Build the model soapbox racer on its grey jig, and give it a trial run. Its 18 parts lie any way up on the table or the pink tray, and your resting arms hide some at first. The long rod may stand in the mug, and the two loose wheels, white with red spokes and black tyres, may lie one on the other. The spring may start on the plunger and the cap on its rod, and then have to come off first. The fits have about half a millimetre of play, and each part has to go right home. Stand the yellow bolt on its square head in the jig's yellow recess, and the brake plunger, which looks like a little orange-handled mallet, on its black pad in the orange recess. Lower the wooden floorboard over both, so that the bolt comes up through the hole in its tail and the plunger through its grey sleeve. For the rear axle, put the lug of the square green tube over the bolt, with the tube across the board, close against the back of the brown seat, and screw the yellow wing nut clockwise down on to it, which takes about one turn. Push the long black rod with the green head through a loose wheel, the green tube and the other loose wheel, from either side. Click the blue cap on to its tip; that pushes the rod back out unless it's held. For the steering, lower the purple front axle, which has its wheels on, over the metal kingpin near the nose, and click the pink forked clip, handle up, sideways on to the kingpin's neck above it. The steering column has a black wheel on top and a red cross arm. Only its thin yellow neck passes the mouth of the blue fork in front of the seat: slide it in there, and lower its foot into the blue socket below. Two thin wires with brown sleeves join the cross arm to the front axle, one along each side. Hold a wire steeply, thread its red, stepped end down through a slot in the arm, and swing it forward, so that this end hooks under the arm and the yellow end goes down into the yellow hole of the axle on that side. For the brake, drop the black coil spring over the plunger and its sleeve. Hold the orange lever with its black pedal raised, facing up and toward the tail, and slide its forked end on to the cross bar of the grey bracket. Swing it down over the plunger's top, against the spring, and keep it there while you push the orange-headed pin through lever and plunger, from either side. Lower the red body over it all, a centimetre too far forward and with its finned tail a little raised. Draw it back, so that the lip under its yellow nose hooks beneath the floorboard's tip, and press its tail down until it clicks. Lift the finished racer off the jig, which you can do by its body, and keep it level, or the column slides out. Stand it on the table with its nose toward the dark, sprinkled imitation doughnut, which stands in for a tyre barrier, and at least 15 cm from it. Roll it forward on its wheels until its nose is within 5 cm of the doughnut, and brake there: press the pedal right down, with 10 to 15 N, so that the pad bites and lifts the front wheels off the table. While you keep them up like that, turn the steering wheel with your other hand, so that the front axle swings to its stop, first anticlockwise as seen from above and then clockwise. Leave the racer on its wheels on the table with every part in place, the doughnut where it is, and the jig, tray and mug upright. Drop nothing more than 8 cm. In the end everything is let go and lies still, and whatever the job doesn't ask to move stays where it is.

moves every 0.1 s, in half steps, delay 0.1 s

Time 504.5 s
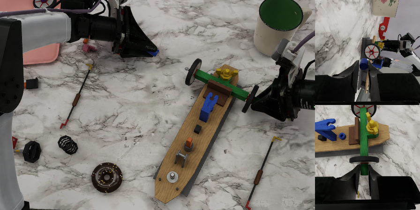C565 R545656325423548541552512584018 L488650354595531507531405500018

L565504451485514446490
L549538453484514462490
L538558454485512474490
L523552465489510486490
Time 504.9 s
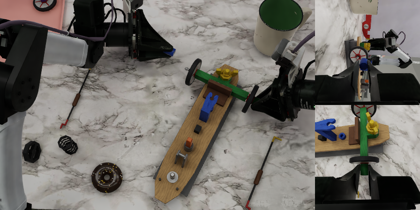C565 R545656325423548541552512584018 L497648350599510504509401504018

L511540474496508491490
L504530482496506495490
L500538483496506498490
L500544480490506500490
